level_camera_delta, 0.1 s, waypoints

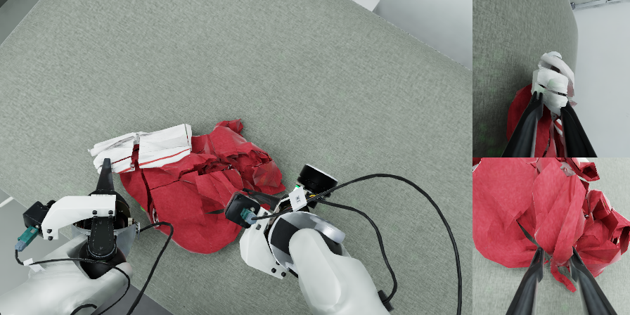R 9 737 142, -55 66 51, 48 -25 84, 20. L -174 750 191, -11 44 89, 14 -88 45, 9. Camera 812, 0 97 26, 100 0 0

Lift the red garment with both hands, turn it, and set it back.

R501516486499501500480 L501516485496500501491
